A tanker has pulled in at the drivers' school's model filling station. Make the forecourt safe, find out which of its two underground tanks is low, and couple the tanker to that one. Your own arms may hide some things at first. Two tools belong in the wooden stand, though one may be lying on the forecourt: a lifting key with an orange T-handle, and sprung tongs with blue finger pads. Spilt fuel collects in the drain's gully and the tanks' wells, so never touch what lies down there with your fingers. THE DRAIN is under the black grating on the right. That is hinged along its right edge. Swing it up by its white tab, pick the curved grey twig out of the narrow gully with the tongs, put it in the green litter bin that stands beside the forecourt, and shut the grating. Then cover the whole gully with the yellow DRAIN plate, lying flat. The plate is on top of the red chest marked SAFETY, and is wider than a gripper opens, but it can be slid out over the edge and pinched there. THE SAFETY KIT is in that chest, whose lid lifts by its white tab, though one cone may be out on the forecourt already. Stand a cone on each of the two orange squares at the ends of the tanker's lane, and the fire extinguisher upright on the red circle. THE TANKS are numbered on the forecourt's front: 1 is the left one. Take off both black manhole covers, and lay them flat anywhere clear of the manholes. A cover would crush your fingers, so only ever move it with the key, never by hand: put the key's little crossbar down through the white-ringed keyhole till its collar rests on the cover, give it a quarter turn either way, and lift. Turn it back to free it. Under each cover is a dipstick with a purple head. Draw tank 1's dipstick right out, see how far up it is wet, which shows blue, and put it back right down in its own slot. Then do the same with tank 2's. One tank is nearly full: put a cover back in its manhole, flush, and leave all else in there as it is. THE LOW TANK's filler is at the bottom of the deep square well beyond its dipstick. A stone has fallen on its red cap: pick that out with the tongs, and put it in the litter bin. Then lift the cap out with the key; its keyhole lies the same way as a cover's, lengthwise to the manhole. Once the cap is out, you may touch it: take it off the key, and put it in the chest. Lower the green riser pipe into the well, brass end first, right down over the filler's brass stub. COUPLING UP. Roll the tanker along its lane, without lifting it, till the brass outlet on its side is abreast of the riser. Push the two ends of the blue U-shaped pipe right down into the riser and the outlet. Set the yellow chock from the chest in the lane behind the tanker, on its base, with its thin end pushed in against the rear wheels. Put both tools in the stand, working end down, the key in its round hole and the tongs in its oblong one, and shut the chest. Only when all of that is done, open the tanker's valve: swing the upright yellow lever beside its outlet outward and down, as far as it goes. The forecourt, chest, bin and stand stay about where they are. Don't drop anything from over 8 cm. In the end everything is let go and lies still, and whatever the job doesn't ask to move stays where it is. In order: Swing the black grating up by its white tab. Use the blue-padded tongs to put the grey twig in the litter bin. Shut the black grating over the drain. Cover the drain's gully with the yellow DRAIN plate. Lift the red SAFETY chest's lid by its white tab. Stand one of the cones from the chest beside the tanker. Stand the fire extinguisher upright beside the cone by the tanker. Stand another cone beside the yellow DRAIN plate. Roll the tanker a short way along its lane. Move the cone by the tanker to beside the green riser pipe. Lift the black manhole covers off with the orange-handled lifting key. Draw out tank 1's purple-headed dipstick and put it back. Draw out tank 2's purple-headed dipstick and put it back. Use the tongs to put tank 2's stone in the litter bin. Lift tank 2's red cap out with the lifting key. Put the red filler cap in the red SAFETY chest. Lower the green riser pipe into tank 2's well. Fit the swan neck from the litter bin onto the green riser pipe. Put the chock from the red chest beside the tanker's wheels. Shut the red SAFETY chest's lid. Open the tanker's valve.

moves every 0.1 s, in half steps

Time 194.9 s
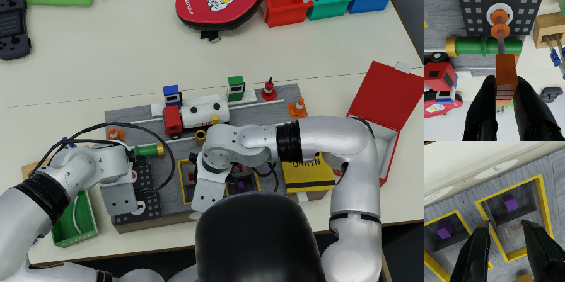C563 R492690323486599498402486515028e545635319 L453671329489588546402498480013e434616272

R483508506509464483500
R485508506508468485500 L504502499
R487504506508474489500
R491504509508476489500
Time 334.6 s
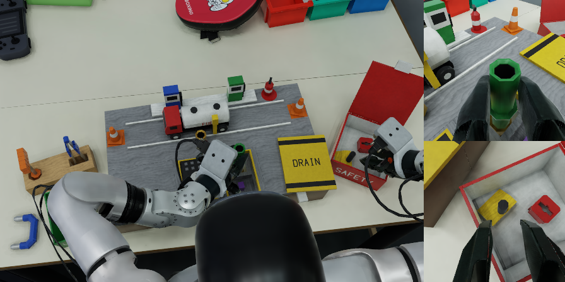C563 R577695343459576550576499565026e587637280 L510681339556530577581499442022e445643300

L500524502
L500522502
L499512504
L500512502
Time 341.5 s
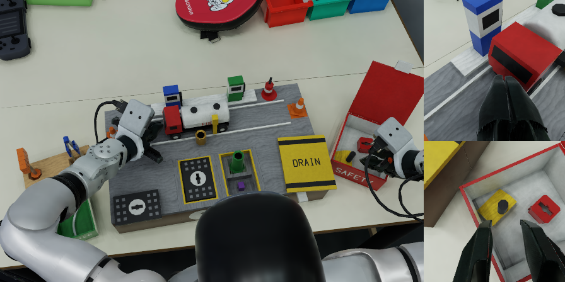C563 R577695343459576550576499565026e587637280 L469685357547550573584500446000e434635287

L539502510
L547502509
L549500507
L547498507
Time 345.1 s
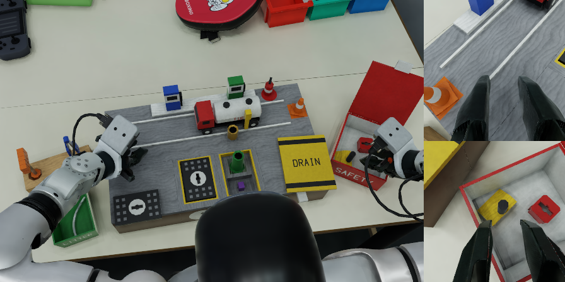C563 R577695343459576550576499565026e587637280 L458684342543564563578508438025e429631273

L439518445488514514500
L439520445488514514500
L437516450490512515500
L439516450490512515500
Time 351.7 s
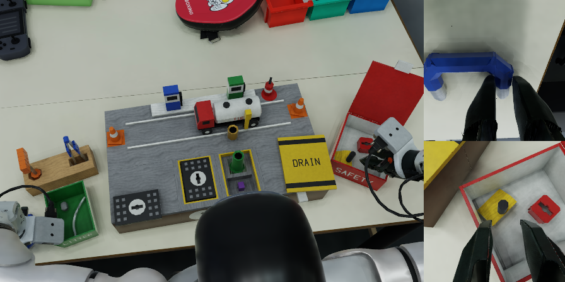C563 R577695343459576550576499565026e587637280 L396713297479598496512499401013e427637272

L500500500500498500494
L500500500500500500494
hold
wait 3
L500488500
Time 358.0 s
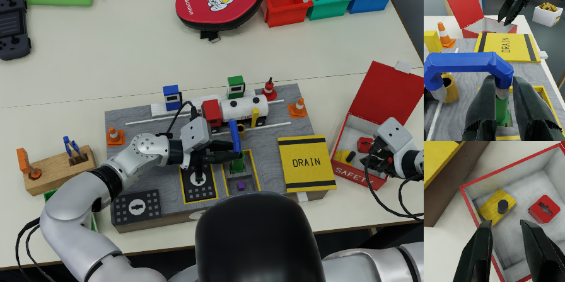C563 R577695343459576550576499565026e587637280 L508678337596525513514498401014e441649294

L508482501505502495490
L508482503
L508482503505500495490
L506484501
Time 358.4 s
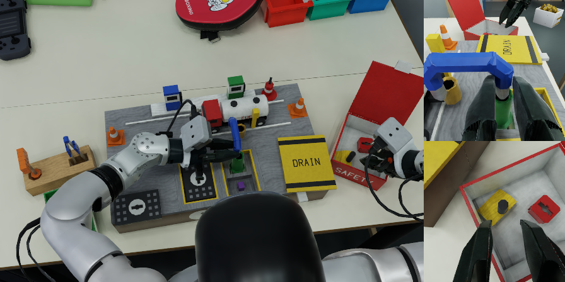C563 R577695343459576550576499565026e587637280 L509677337596523514515499401014e441649295

L504490499
L502494500
hold
hold
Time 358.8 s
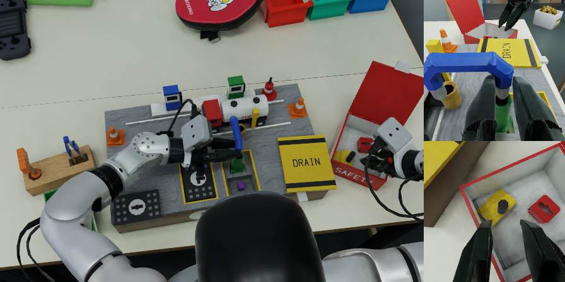C563 R577695343459576550576499565026e587637280 L509676337596522514514500401014e441649294

hold
R474488512502500502500
R450478525503498505500
R448476525503496507500
R444476526503496507500
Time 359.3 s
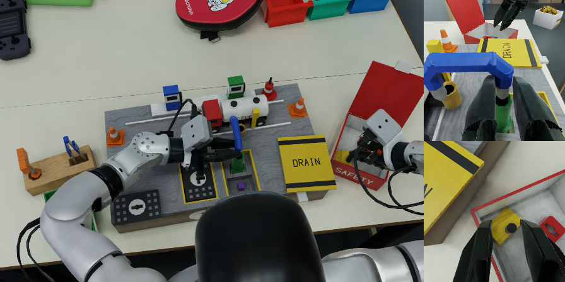C563 R570692347456575550575499566026e587637282 L509676337596522514514500401014e441649294

R439476527503496507500
R433474531505494507474
R437478529505494507474
R444480526507494505488
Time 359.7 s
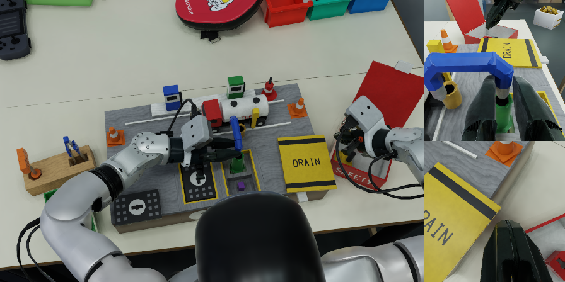C563 R559687352451570551573501568000e586640285 L509676337596522514515500401014e441649294

R448482525507494505500
R452484523507494505500
R452482523507494505500
R457486520508494503500
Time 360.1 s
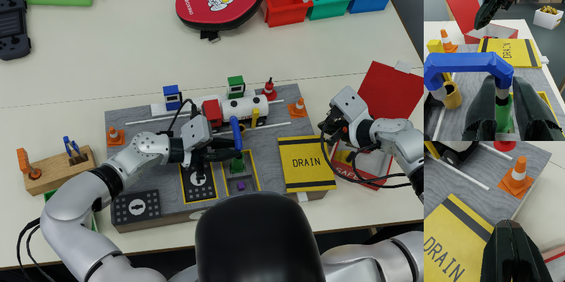C563 R551684356446566553571502570000e585643289 L509676337596522514515500401014e441649294

R459488518507492505500
R463488517507492505500
R465488517507492505500
R469488518508494503500
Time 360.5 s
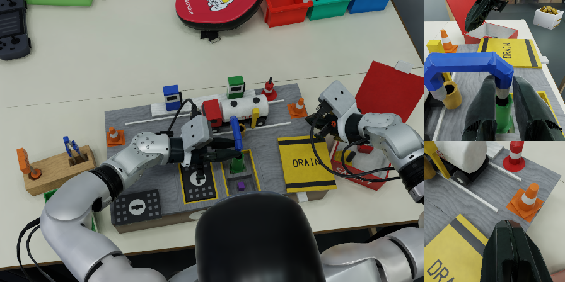C563 R544683359442562553568502573000e583646292 L509676337596522514514500401014e441649295

R467490517509494505500
R465490517509494505500
R465488517509492505500
R465486519511492506500
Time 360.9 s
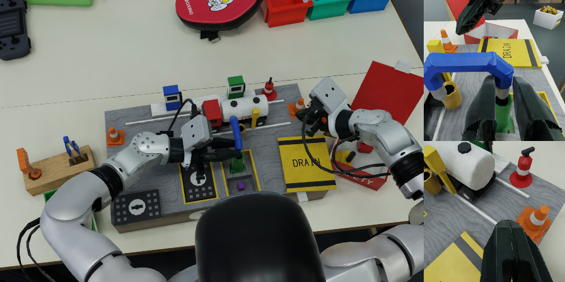C563 R540682361439558553567502575000e582648294 L509676337596522514514500401014e441649295

R465488519511492506500
R476490513508494503500
R478490513508496503500
R476490511508496503500
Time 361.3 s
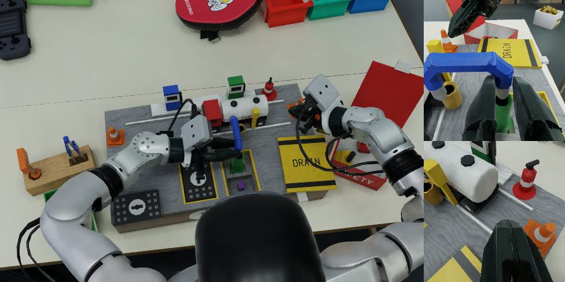C563 R536682364436555554565502576000e580650296 L509676337596522514514500401014e441649295

R474490512510494503500
R480490509508494501500
R482492510506496501500
R478492509506496503500
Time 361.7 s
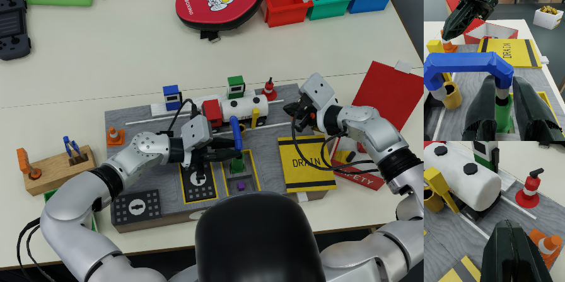C563 R533682365434553554564501577000e579651298 L509676337596522514514500401014e441649295

R475494508508494503500
R476494509508494503500
R481492507508494501500
R487490506506496501500
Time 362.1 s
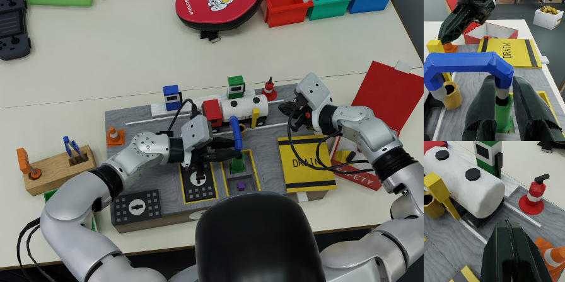C563 R531682366433551554563501578000e578653299 L509676337596522514514500401014e441649295

R490490502
R490490502
R488490502
R490490502
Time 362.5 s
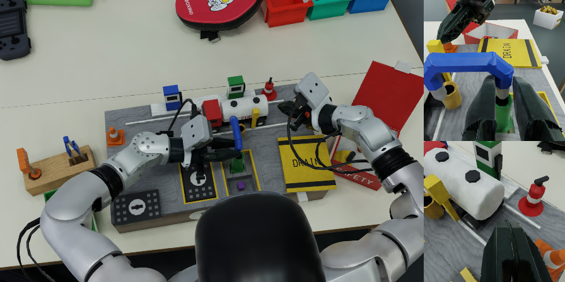C563 R531682366432550554563500578000e577653299 L509676337596522514514500401014e441649295

R492492501
R494494499
R496496499
hold
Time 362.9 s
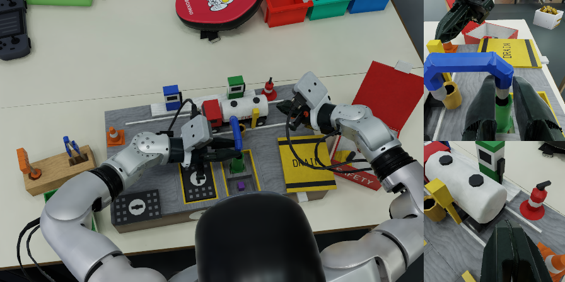C563 R530681366432550554562500579000e577653299 L509676337596522514514500401014e441649295

hold
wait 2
R491506505
R481510507
R479512507
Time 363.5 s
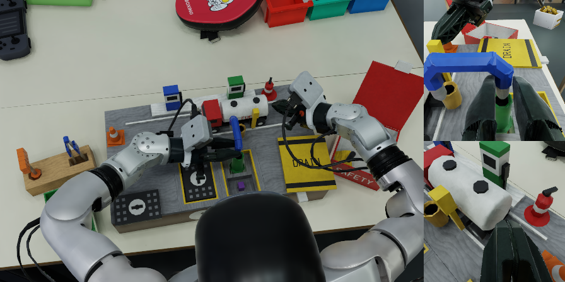C563 R527681367430549553561500580000e576654300 L509676337596522514514500401014e441649295

R481512503
R490510501
R490506499
R486504496
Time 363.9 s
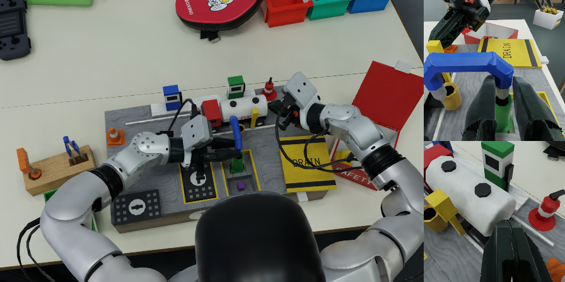C563 R525683367431549553561500579000e575655301 L509676337596522514514500401014e441649295

R484504496
R484502496
R484502496
R484502496
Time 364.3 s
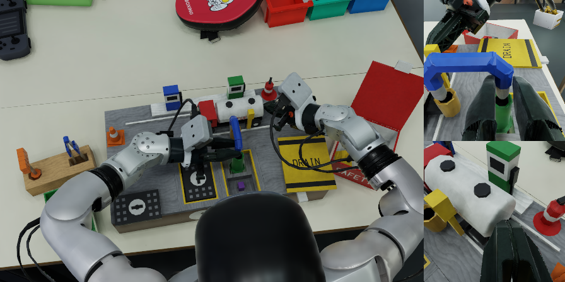C563 R522683367432549554561499579000e574655302 L509676337596522514514500401014e441649295

R489502494
R493502495
R497502495
R498502498
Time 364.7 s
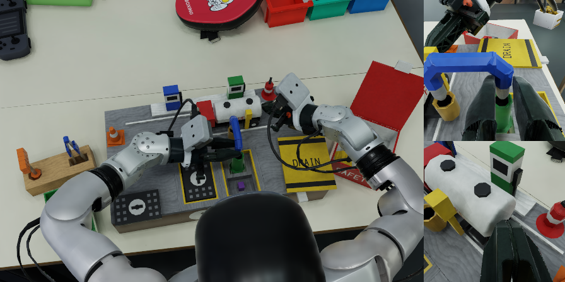C563 R522683367432550554561499579000e574655302 L509676337596522514514500401014e441649295

R496502497
R498502498
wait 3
L500502500
L502504500
L504506501502498502490
L504508501
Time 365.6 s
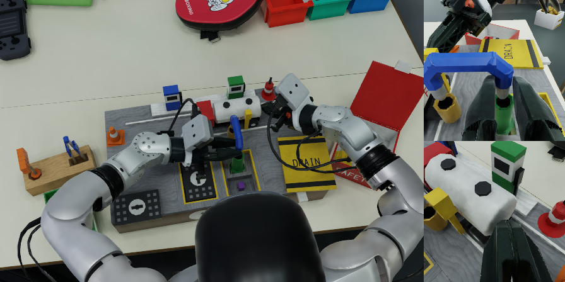C563 R521683367431550553561499579000e574655302 L509676338596522515515500401014e441649295

L502514498
L501520496
L498518498
L498518498
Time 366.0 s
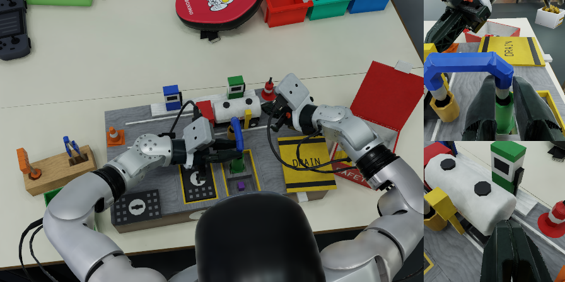C563 R521683367431550553561499579000e574655302 L510678338596522515516501401014e441650295

L498520498
L499520496
L498520498
L498520498
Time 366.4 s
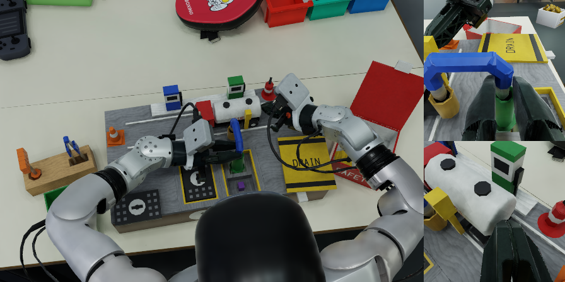C563 R521683367432550553561499579000e574655302 L510680338596522516516501401014e442652295

L499520496
L499514496
L499510496
L499508496
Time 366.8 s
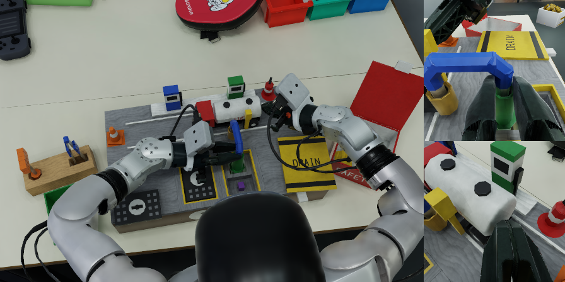C563 R522683367432550553561499579000e574655302 L510681338596522516516501401014e442652295

L499508496
L501508496
L499508496
L498506498
L498502498
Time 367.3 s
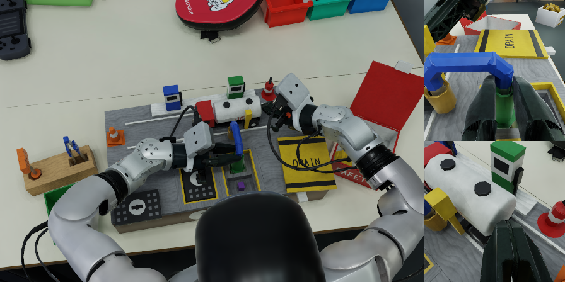C563 R522683367432550553561499579000e574655302 L510682338596523515516501401014e442653295

hold
hold
R515494494 L500500500500500500514
R532488491 L500500500500500500511
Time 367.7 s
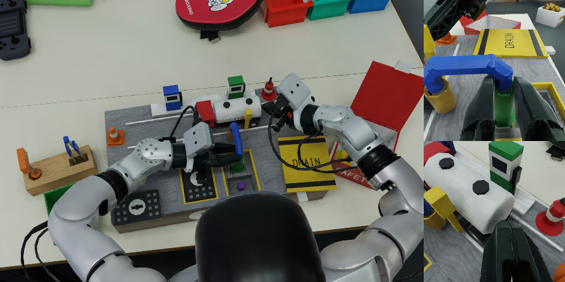C563 R523683366432550554562499579000e575654301 L510682338596523515516501401019e442653295

R556486480498502498500 L500500500500500500508
R565486473496502497500
R560486475
R555492472496502499500
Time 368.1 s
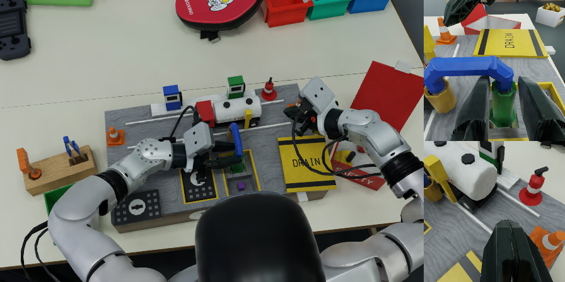C563 R534681362435553554563499578000e581650295 L510682338596523515516501401023e442653295

R561496469496502497500
R548500475
R548498479498502498520 L472494496
R552502475498504498520 L447488492
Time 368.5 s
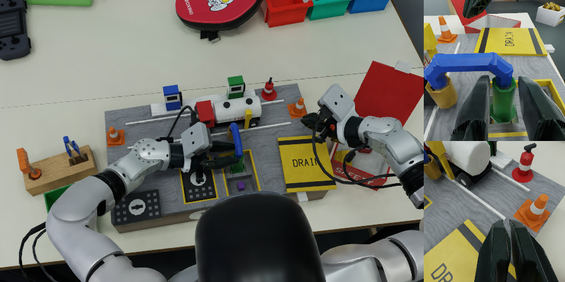C563 R544682357437556553564500577011e584646289 L507682337596524516516501401023e441652294

R565506471497506495514 L449484488
R559504472497504495500 L467482491498502500500
R554500478497504495500 L477480495
R552504477497506495500 L478482499498498502500
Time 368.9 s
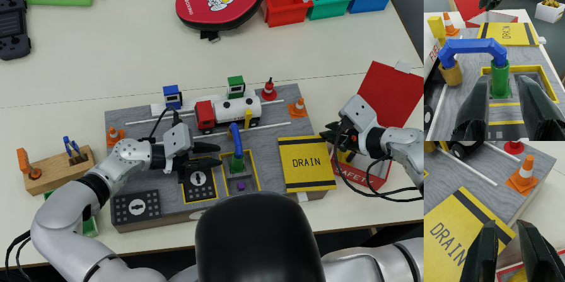C563 R554684352440560553566500575019e587641284 L499680336596526515515501401023e437649291

R549506481497506495500 L478480499
R547506483497506493500 L478478499498498502500
R544506486495506493500 L478478499
R545508484495508493500 L478478499498500502500
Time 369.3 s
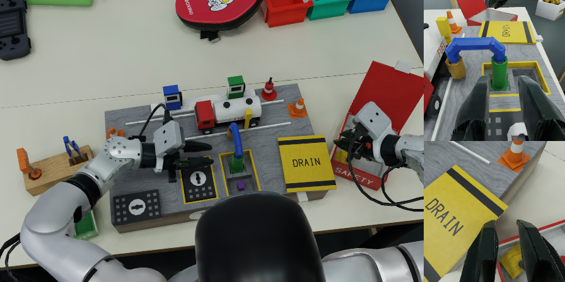C563 R561685348443564552568500573019e587638281 L495678335595528515515501401023e435647289

R542510486495508493500 L486484502
R541510486495508493500 L496488501
R538508489495506493500 L501492504
R540510488493508491500 L501492504
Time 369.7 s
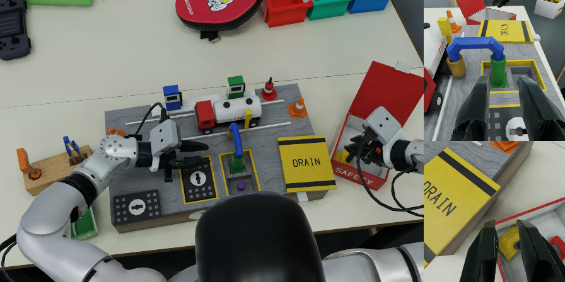C563 R566687346447567552570500571019e587635280 L494677335595529514515500401023e435646288

R541514486493508491500 L499492504
R541516484491508491500 L499492504
R541520486493508493500 L499494504
R541520486491508491500 L500496502
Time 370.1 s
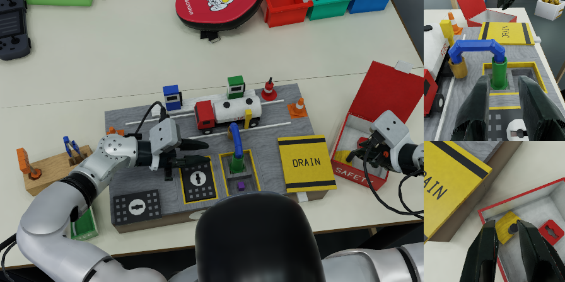C563 R571689344451570551572500569019e587634279 L494676335595528515515500401023e435646288

R532518489493506493500
R528520490493506493500e503510494
R530522490493506491500
R530522490494504489500
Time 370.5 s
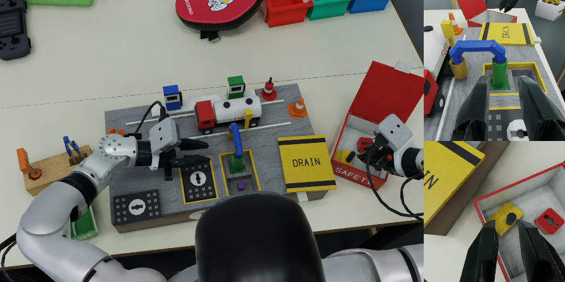C563 R574691343453572551575502567019e588636279 L494676335595528515516500401023e435646288

R525514494496502489500
R519518495495502491500
R516522498495504491500
R516526498494504489500
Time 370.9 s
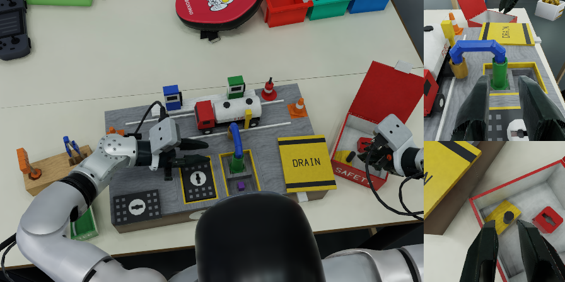C563 R574692344454573551575501566019e588637279 L494676335595528515516500401023e435645288

R519524495494504489500
R519520493494502489500
R517514492495502491500
R515510492497502493500
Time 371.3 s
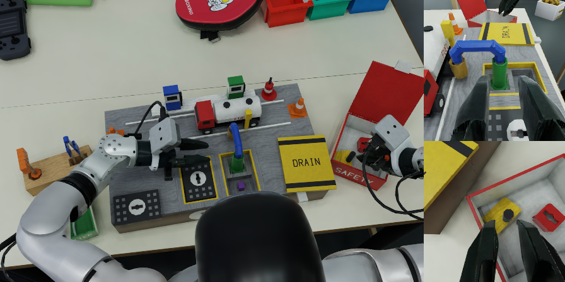C563 R574694344456574550576501566019e588638280 L494676335595528515516500401023e435645288

R515510492497502493500
R515508492497500493500
R512504498
R510504498
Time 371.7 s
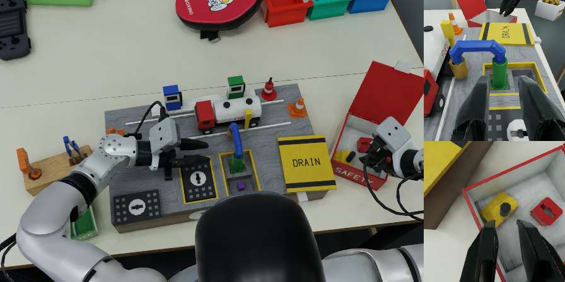C563 R576695343458576549576500565019e588638280 L494676335595528515516500401023e435645288

R504502499
hold
hold
R495512505
R490522511
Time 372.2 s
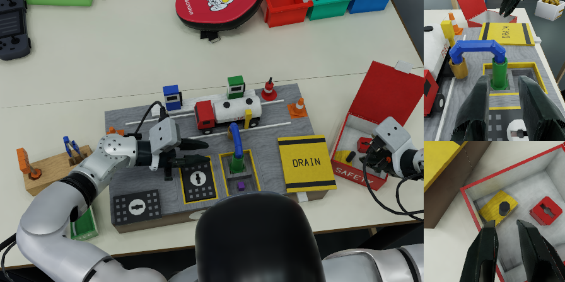C563 R576696344458576549576499565019e588639280 L494676335595528515516500401023e435645288

R492524511
R497520510
R495518507
R493518507
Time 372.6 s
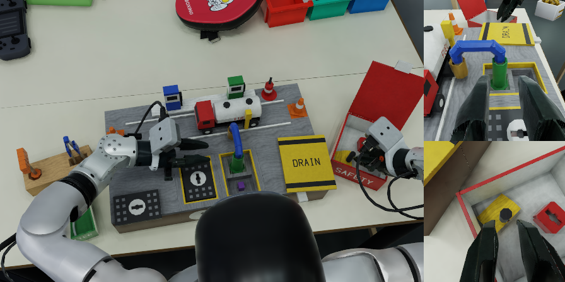C563 R574699345458577549575500566019e587643282 L494676335595528515516500401023e435645288

R493516507
R492514511
R492514511
R493512507
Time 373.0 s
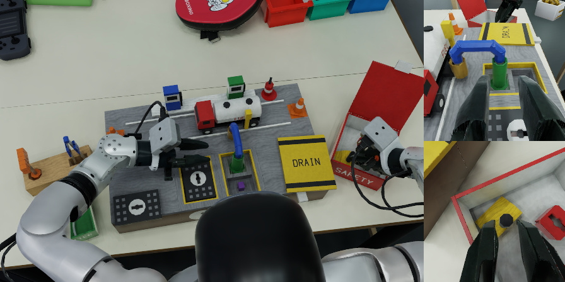C563 R573701347458577549575500566019e587646283 L494676335595528515516500401023e435645288

R493510505
R495506503
R495502503
R496500501500502502486
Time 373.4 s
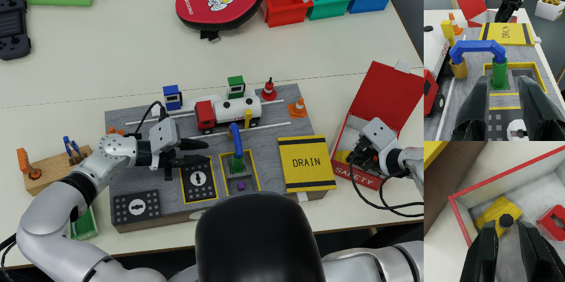C563 R573702347459577548576500565019e586647283 L494676335595528515516500401023e435645288

R495500503500500502486
R495500503502500502494
R496498501502500502495
R496498499500500500495
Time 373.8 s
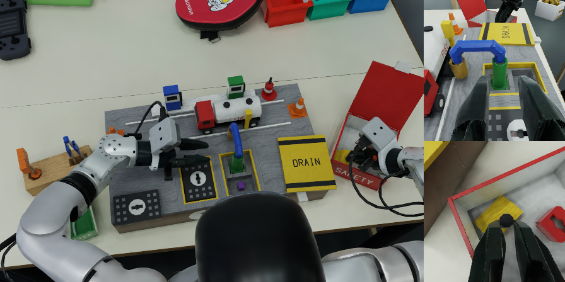C563 R573702347458577549576499565011e586647283 L494676335595528515516500401023e435645288

R498500500500500500495
hold
hold
hold
hold
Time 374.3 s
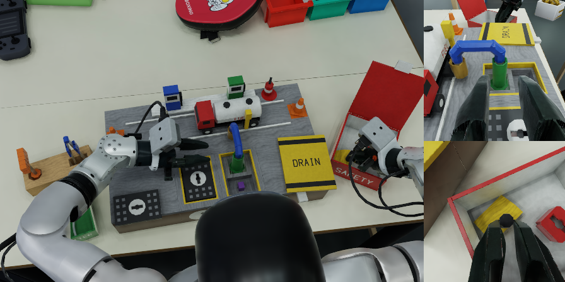C563 R573702347459577549576499565011e586647283 L494676335595528515516500401023e435645288

R500500500500500500514
R500500500500500500506
hold
hold
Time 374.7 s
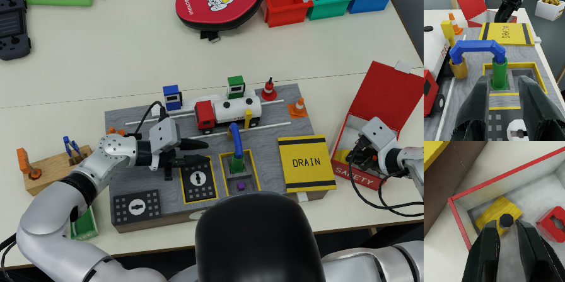C563 R573702347459577549576499565017e586647283 L494676335595528515516500401023e435645288

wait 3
R497500504
R495500505
R495500505
hold
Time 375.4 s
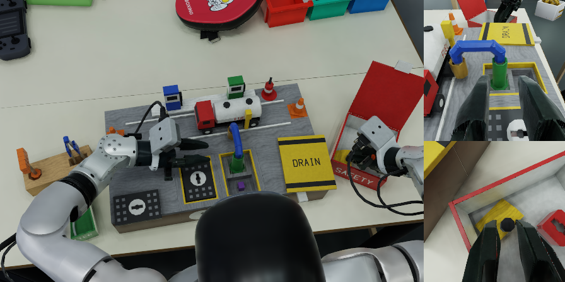C563 R572702348458577549576500565017e586647284 L494676335595528515516500401023e435645288

R500502502500500500488
R500500502500500500488
R500500502500500500494
R498500502500500500494
